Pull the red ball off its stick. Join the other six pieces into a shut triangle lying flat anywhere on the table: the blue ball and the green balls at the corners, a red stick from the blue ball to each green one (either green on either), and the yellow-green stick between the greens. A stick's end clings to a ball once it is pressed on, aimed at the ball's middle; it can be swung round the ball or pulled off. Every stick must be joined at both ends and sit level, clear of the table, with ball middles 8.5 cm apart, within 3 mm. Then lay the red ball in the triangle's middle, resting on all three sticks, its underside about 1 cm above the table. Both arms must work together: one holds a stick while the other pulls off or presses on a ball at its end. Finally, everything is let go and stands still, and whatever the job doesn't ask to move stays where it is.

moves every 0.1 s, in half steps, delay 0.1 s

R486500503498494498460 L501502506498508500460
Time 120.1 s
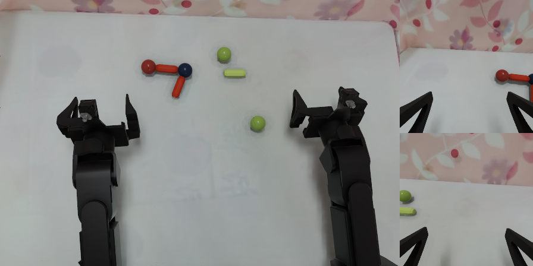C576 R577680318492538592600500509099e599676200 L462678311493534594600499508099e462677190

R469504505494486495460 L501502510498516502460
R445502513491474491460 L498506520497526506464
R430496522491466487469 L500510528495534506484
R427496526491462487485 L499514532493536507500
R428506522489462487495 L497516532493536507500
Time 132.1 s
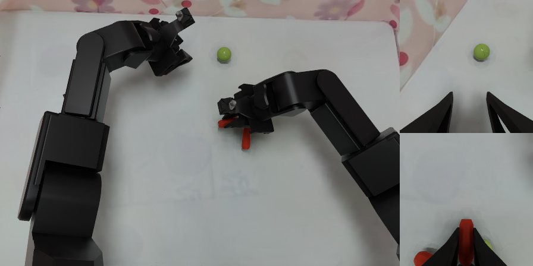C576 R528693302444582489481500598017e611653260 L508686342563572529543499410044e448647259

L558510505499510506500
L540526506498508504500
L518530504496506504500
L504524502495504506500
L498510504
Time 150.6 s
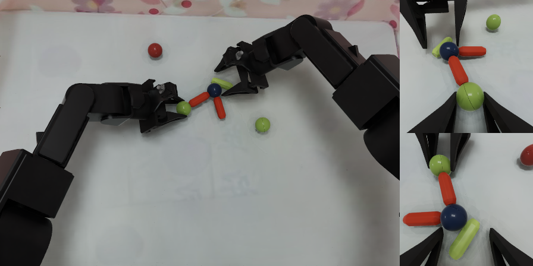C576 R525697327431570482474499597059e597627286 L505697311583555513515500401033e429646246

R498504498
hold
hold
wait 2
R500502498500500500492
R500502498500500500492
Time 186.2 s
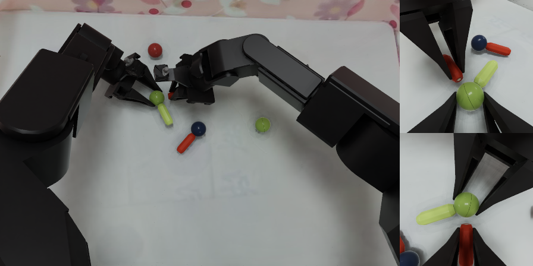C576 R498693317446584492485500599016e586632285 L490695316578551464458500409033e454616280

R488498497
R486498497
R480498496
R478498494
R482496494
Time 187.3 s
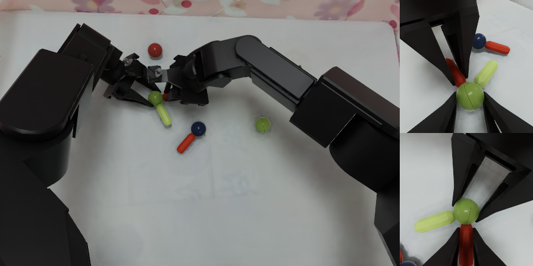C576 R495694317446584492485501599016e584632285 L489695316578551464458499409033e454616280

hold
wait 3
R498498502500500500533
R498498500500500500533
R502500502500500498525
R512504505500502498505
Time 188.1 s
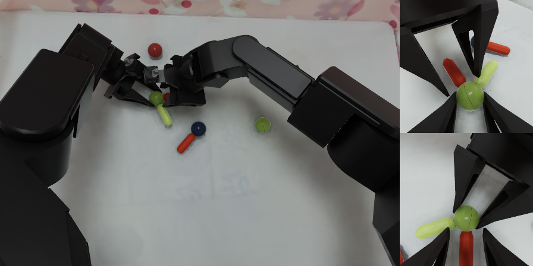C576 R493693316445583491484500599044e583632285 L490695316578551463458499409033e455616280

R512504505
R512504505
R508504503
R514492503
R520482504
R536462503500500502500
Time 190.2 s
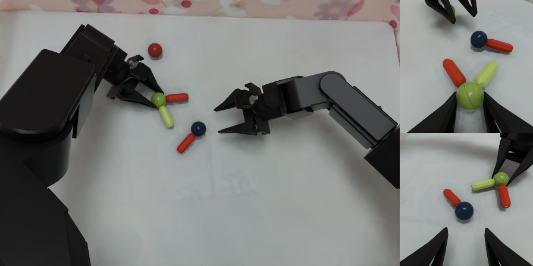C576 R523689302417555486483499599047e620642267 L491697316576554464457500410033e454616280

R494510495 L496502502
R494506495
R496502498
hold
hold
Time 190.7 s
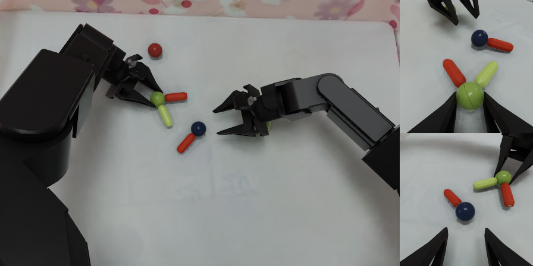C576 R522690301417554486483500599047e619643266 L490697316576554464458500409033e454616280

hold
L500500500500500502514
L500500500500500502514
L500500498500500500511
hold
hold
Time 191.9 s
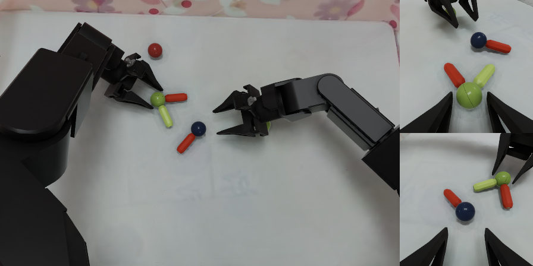C576 R522690301417554486483500599047e619643266 L488696316575556465459499409045e452615280

L508444505503476510500
L530452501505474514500
L547452490505478510500
L543460486505476512500
L532474483503474514500
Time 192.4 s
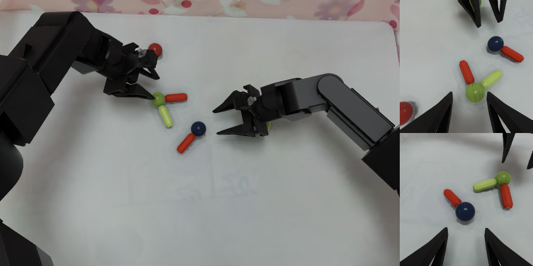C576 R522690301417554486483500599047e619643266 L490686319568572486484496401045e432611272

L525480486505474516500
L525494488505476516500
L525508484503482516500
L526518482499486512500
L520524482499488510500
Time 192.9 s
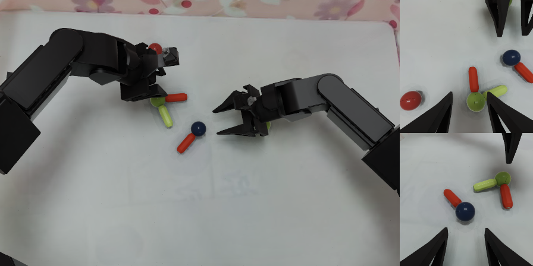C576 R522690301417554486483500599047e619643266 L494683320557582506510500401045e423615264

L511520485499492506500
L509514485498496504500
L503510492
L505506492
L503508492
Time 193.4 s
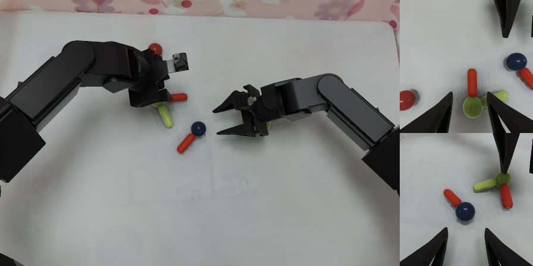C576 R522690301417554486483500599047e619643266 L496686319552585510516501401045e423617263

L503506492
L503508492
L503506492
L503506492
L502504496
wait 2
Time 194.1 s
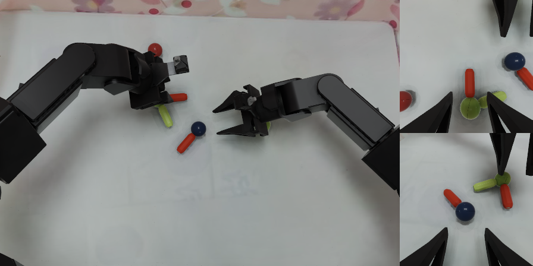C576 R522690301417554486483500599047e619643266 L496687318552585509516500401045e423617263

hold
R484512495 L510518501500500500492
R475522492 L518532502500500502492
R471522487 L518540500500500504489
R477522490 L520534502498500502495
R484520495 L511526507
R485520491 L507522511
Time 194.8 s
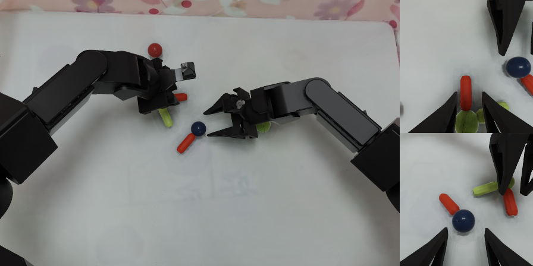C576 R517693301417554487484499599047e615646266 L500692317553585508516499401032e426620264

R489516489 L505518507
R491514489 L506518505
R493514491 L505518507
R491514491 L507518507
R489516489 L507518507
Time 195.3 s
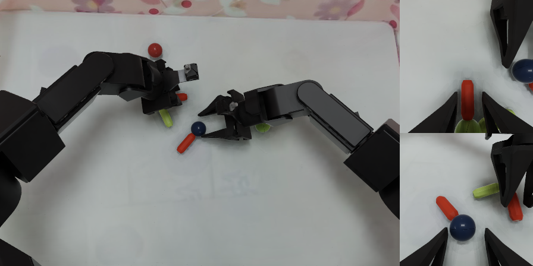C576 R514695300417554487484499599047e612647266 L502696318552585508516499401032e429622265

R491514491 L506516505
R495510492 L502512504
R501508494 L500508504
R501508494 L499506506
R503508494 L499506506
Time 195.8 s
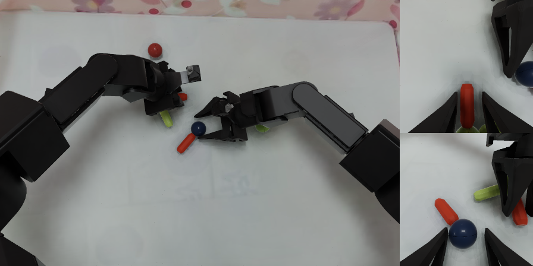C576 R512697300416553487484499599047e611648267 L503697318552585508516499401032e430622266

R501508494 L502504504
R500504496
hold
hold
hold
L500496500
L498494500
L500494500
L500494500
L500494500
L500494500
L500494500
L498494502
L500496500
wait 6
R500500500500500500492 L498498500500498500492
R500500500500500500492 L498500500500498500492
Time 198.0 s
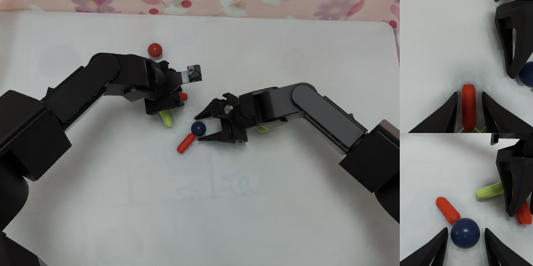C576 R512697299417554486484500599045e611648267 L503698318552585508516500401031e430623266

R500500500500500500484 L500500500502500500484
R500500500500500500484 L500498502502500500485
R500500500500500500484 L500500502500500500487
R500500500500500500484 L500500502500500500489
R500500500500500500492 L500502502500500500493
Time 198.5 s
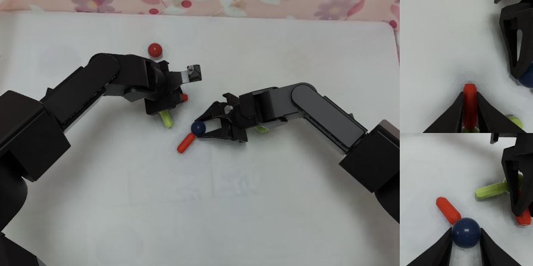C576 R512697299417554486484500599033e611648267 L503697318552585508517500401017e430623266

R500500500500500500492 L498502502500500500493
R500500500500500500492 L498502502500500502493
hold
L500498500
L500496500
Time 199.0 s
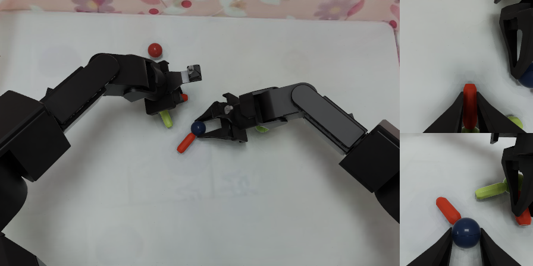C576 R512697299417554486484500599033e611647267 L503697318552585508517500401017e430622266

R503496506500494500490 L504492496
R507492511500490500490 L505486494500500498490
R515490531502482496490 L507486485501500494490
R522486546502474498490 L510490479503500492490
R523488562504472498490 L510494477501502492490
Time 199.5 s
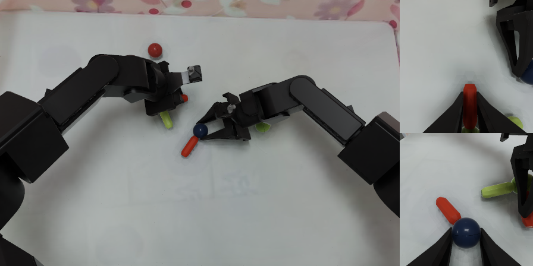C576 R514697299419553475471501596033e608643271 L503696317552585509517500401017e429622265

R520494564504472496490 L512498475499502492490
R521500556501470494490 L509496485
R521502552501470494490 L507494491
R516502550503476492490 L505496494
R510506543503482492490 L505496494
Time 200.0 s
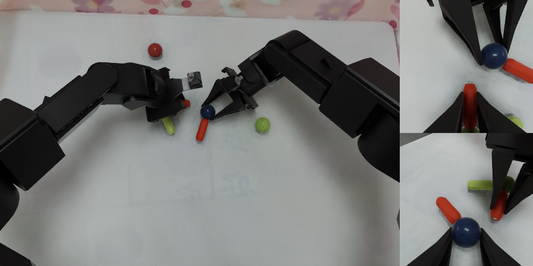C576 R518695309428551453445500583033e590626288 L504696314555583509516500401017e427623263

R503506530503488494490 L505496494
R502506526505494492490 L503496494
R502498522 L502496496
R504496520502498498490
R503492516
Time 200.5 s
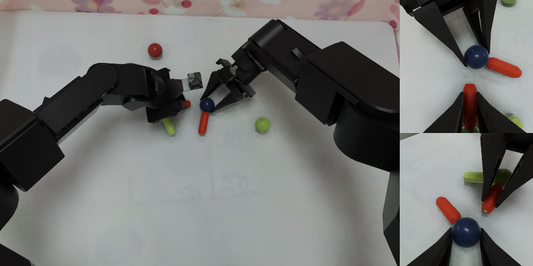C576 R518697313434553446437501578033e575621291 L504696314555583509516500401017e427623263

R499496512
R501492512
R503490512
R503490512
R501492508
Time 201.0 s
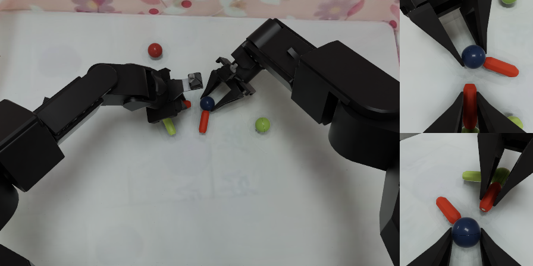C576 R518697314435553446437501577033e572620291 L505696313555583509516500401017e427623263

R502496504
hold
hold
R496504500
R492508501
R492512501
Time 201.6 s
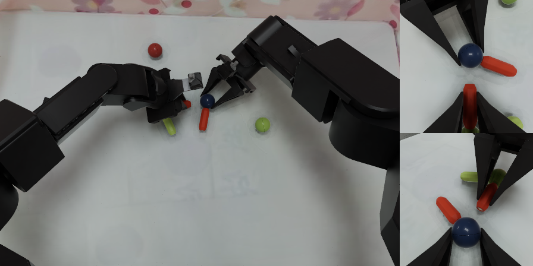C576 R518696315434553446437500577033e572620291 L505696313555583509516500401017e427623263

R484510495
R485508493
R489506493
R491506493
R495506493
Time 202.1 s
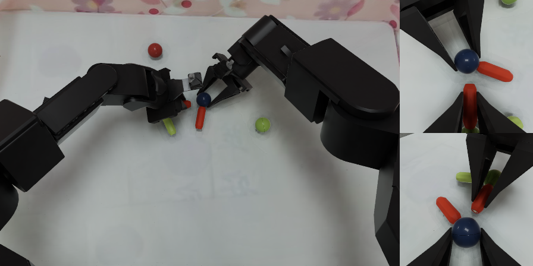C576 R516697316435554447437499577033e568620291 L505696313555583509516500401017e427623263

R495506493
R495504493
R495504493
R497504494
R497504494
R498504496
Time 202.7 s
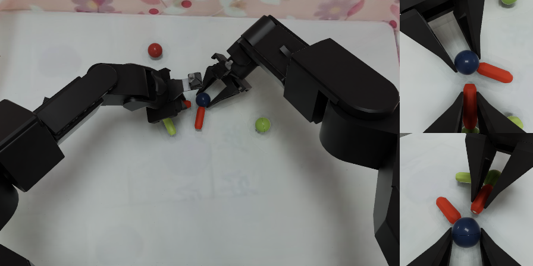C576 R515697316435554447437499577033e568620291 L505696313555583509516500401017e427623263

R498504496
hold
hold
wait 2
R496502500
R490502497
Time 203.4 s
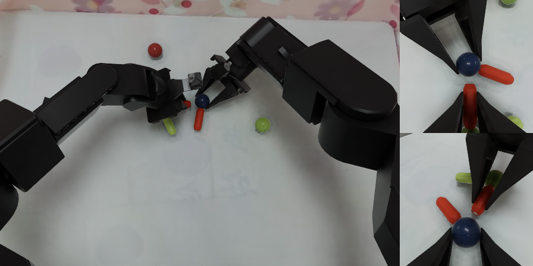C576 R515697315435554447437500577033e567620291 L505696313555583509516500401016e427623263

R486500495
R484498495
R480500494
R478500494
R480500494
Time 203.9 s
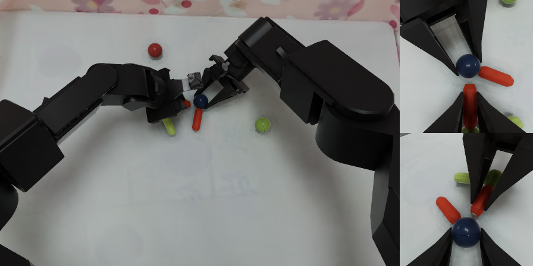C576 R514698315435554447437501578033e566620290 L504696313555583509516500401016e427623263

R487498493 L504500500
R491500493 L506500501
R492500495 L506500501
R492500495 L506500501
R490500495 L504500500
R491500493 L504500500
R491500493e504500500 L504500500
R494500495 L504500500
R492498495 L504500500
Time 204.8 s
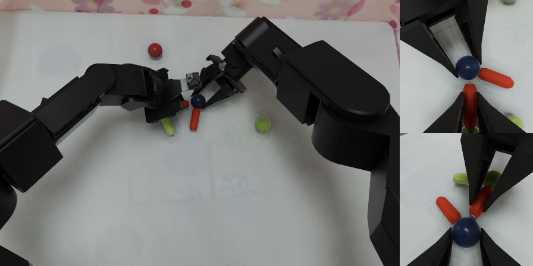C576 R512698315435555447437500578033e565620290 L504696313555583509517500401016e427623263

R496500496
R498500498
hold
hold
R500500498500500500514
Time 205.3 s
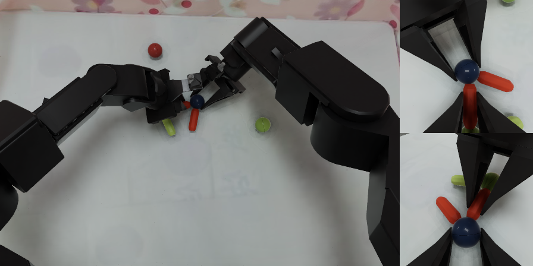C576 R512698315435555447437500578033e565620290 L504696313555583509516500401016e427623263

R498500498500500500513
R500500498500500500510
R507496509 L492502499
R507494511 L490502499
R507494511 L490502501
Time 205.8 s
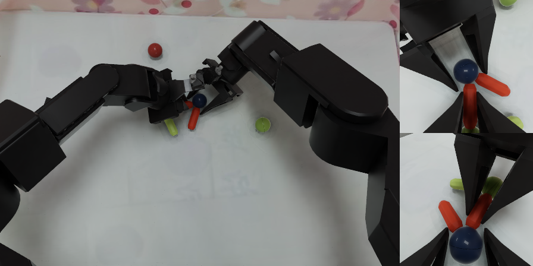C576 R511699313435554446436501577045e565621290 L506696313556582509516500401016e427624263

R517488516 L492502501
R524478522 L492502499
R543466534504506496500 L494502499
R557458539504510496500 L494500499
R551458531504524498500
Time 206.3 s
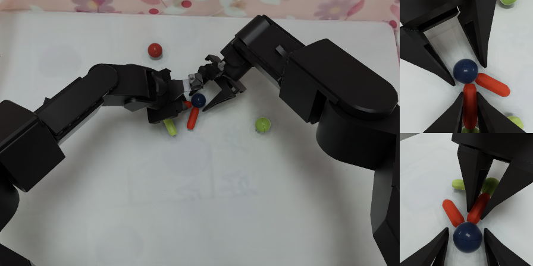C576 R514695315435554447438501578045e570620290 L505696313556583509516500401016e427624263

R537468517505534494500
R524464498502534500500 L504500500500496500490
R524478484500534500500 L506500503500490500490
R524480484500536502500 L512496501500482498490
R527476492504536502500e594562434 L518496500500478496490
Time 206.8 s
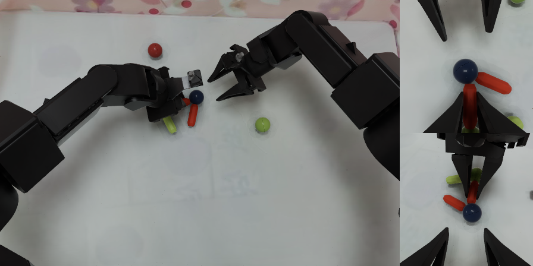C576 R521688318427561470464502593045e599628285 L504696315553584513523501403016e427624263

R530480497504534498500e583532447 L520496496498478496490
R539490489505526488500 L522494498498478496490
R525492486503520494500 L522492500500478496490
R518496479502514496500 L524492498500476496490
R517496491502510496500 L526494498498478496490
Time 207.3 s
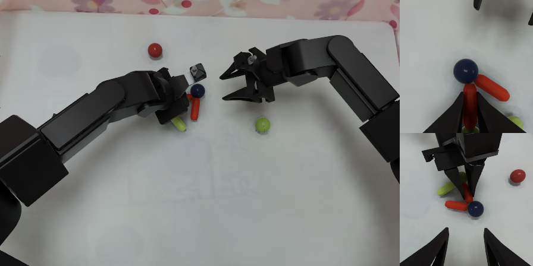C576 R525683318423563492491501600045e614637274 L506696317548584526545502411017e426629259

R516494495502506498500 L530494497499480494490
R514500499 L530494501501480494490e515536485
R514506497 L535496495501482494490e517538485
R516508497 L533498495501486494490
R516508499 L528498496500492496490
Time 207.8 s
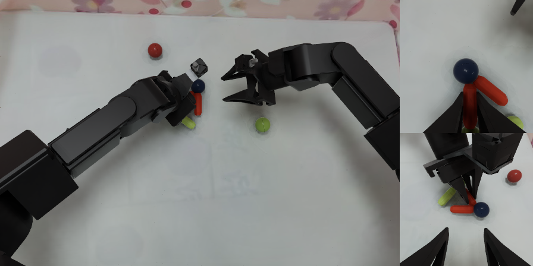C576 R525682317423564496494499600045e617639271 L507697318543583535563500423017e427635256

R516508499 L522494502502494498490
R512506501 L520496498
R504502500 L518496496
L516496495
L516496497
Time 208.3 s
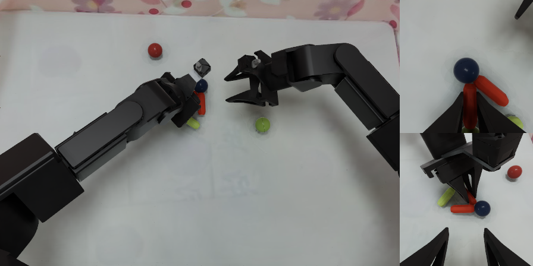C576 R527682317424564496495500600045e618638271 L509697319541583538567501426017e429637256

L514496497
L508498497
hold
hold
hold
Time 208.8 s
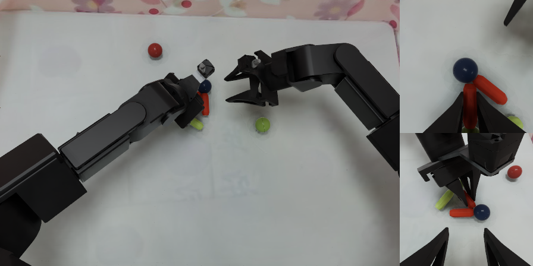C576 R527682317424564496495500600045e618638271 L511697318542583537566500425017e429637256

hold
L496496500
L494496497
L489494493500502500490
L483494488500506500490
R500502504500494498500 L477496490500516502490
R497502508500488496500 L477498492500522502490
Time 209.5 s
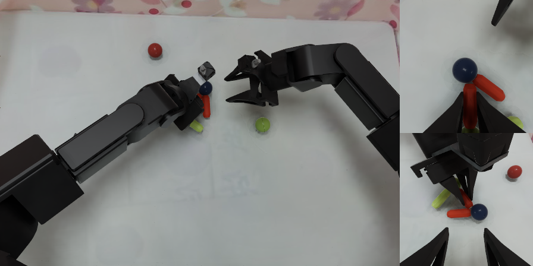C576 R527682317423564495494500600045e617638271 L511695316545582535562500422016e428636255

R490506519503478492500 L476498500500524502490
R481502530507468489500 L469502505500522504490
R465498531507466489500 L463508505497520506490
R465500527505466488500 L466510503497522506490
R474506524503466488500 L467506505500522504490
